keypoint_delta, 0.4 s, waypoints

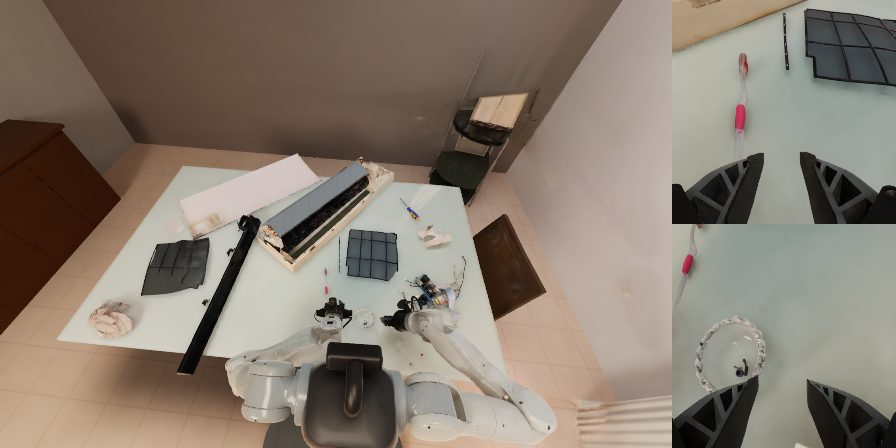R 241 1105 384, -44 82 37, 90 38 23, 35. L 26 1111 461, 10 64 76, 99 -10 -4, 27. Camera 1176, 2 77 64, 100 -2 0

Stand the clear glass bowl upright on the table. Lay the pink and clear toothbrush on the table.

R474499506494495503502499506 L480532517465472529456462518
